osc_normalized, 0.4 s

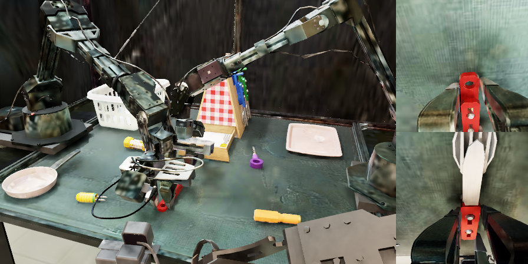R -115 6 26, -26 0 -97, 2 -100 -1, 22. L -195 8 14, 7 0 -100, 1 100 0, 22. Camera -727 -251 432, 87 29 -40, 32 -95 0

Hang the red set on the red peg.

[0.027, 0.008, 0.013, 0.000, 0.000, 0.000, 1.00, 0.000, 0.000, 0.000, 0.000, 0.000, 0.000, 1.00]
